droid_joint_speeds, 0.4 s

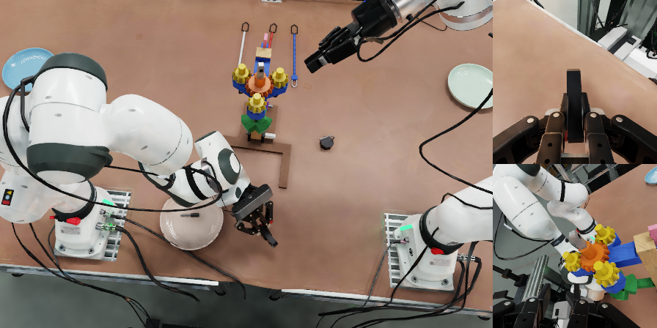R joints 29 -27 6 -127 62 98 -53, 218 -86 535, -43 74 -52, 80 5 -60, 31. L joints -94 21 12 -136 -108 135 150, -44 -33 66, -57 -53 -63, -68 73 0, 17. Camera -283 21 1153, 39 2 -92, 8 -100 1

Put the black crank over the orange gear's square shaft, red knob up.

[0.00, 0.00, 0.00, 0.00, 0.00, 0.00, 0.00, 0.66, -0.15, -0.70, -0.02, -0.32, 0.11, 0.53, -0.24, 1.00]
